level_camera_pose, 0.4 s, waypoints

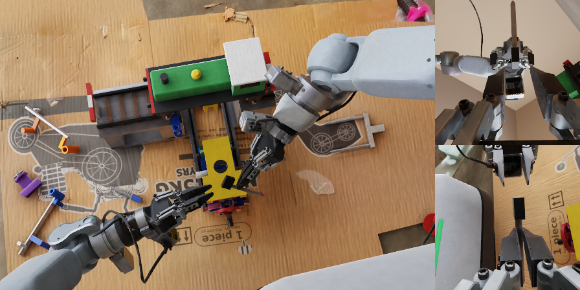R 45 983 195, -55 54 -64, -15 69 71, 6. L -20 985 180, 90 -19 38, -16 69 70, 25. Camera 1206, 0 96 27, 100 0 0
R511746299445554436485569571006 L495746295590481538484569570025

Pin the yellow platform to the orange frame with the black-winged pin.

R511746299445554436485569571000 L502745298590481539485569570023
